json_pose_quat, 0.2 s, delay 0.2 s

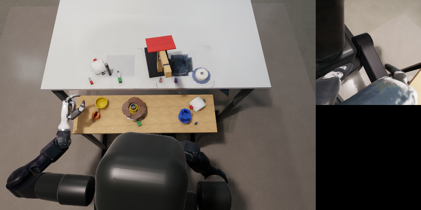R 148 18 105, -42 54 -73, 58 78 23, 55, tips -1 79 170, 6 150 175, -6 102 117, -26 105 118, -44 107 116. L 406 345 151, 68 -73 8, 68 67 30, 25, tips -6 82 181, -5 131 185, 9 98 122, 27 101 123, 45 104 119. Camera 12 -37 1085, 37 1 -93, 4 -100 0
{"right": {"position": [0.148, 0.018, 0.105], "rotation": [0.297, -0.255, -0.895, -0.216], "gripper": 0.055, "thumb": [-0.001, 0.079, 0.170], "index": [0.006, 0.150, 0.175], "middle": [-0.006, 0.102, 0.117], "ring": [-0.026, 0.105, 0.118], "little": [-0.044, 0.107, 0.116]}, "left": {"position": [0.406, 0.345, 0.151], "rotation": [0.711, 0.361, 0.574, -0.186], "gripper": 0.025, "thumb": [-0.006, 0.082, 0.181], "index": [-0.005, 0.131, 0.185], "middle": [0.009, 0.098, 0.122], "ring": [0.027, 0.101, 0.123], "little": [0.045, 0.104, 0.119]}}

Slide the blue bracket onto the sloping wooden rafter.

{"right": {"position": [0.158, -0.053, 0.097], "rotation": [0.297, -0.342, -0.837, -0.306], "gripper": 0.070, "thumb": [-0.001, 0.078, 0.171], "index": [0.006, 0.151, 0.175]}, "left": {"position": [0.384, 0.370, 0.143], "rotation": [0.756, 0.236, 0.581, -0.190], "gripper": 0.031, "index": [-0.005, 0.130, 0.184]}}
